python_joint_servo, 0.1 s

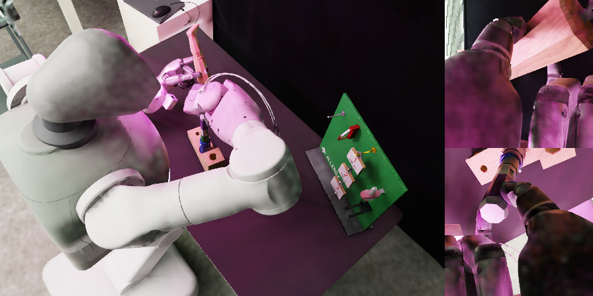R joints 123 -30 -37 110 -123 -7 24, 361 9 229, 33 4 -94, 8 -100 -2, 21, tips -47 -81 197, -44 -111 197, -26 -78 97, -6 -81 91, 13 -87 80. L joints 0 -20 79 96 -69 -10 21, 472 163 242, 48 -83 29, 88 45 -18, 37, tips -52 75 194, -53 124 195, -28 80 95, -8 83 91, 11 89 81. Camera -20 -527 1156, 33 39 -86, 77 -64 0
right.servo_j([2.149, -0.522, -0.649, 1.921, -2.154, -0.115, 0.426])
right.gripper.move(0.021)
right.move_thumb(-0.047, -0.081, 0.197)
right.move_index(-0.044, -0.111, 0.197)
right.move_middle(-0.026, -0.078, 0.097)
right.move_ring(-0.006, -0.081, 0.091)
right.move_little(0.013, -0.087, 0.080)
left.servo_j([0.005, -0.357, 1.377, 1.669, -1.211, -0.172, 0.358])
left.gripper.move(0.037)
left.move_thumb(-0.052, 0.075, 0.194)
left.move_index(-0.053, 0.124, 0.195)
left.move_middle(-0.028, 0.080, 0.095)
left.move_ring(-0.008, 0.083, 0.091)
left.move_little(0.011, 0.089, 0.081)

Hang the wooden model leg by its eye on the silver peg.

right.servo_j([2.144, -0.520, -0.654, 1.920, -2.158, -0.121, 0.419])
right.gripper.move(0.000)
right.move_thumb(-0.047, -0.081, 0.198)
left.gripper.move(0.000)
